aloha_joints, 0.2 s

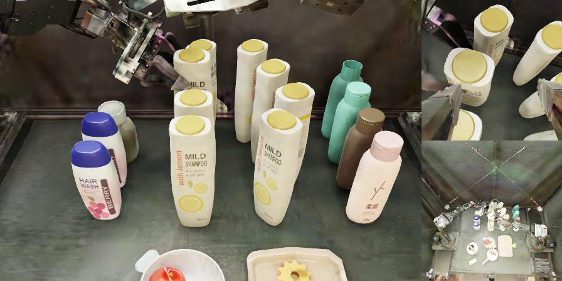R joints -10 14 -26 -45 80 60, 231 -6 341, 75 17 -64, 30 -95 9, 52. L joints 51 11 12 -71 53 100, 277 37 207, -14 -86 -49, 99 -17 1, 39. Camera -303 -12 577, 75 2 -66, 1 -100 -1
[0.893, 0.198, 0.208, -1.233, 0.934, 1.737, 0.76, -0.181, 0.246, -0.452, -0.792, 1.401, 1.044, 1.00]

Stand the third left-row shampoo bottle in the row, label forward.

[0.891, 0.219, 0.238, -1.310, 0.910, 1.802, 0.00, -0.204, 0.287, -0.526, -0.746, 1.447, 1.054, 0.99]
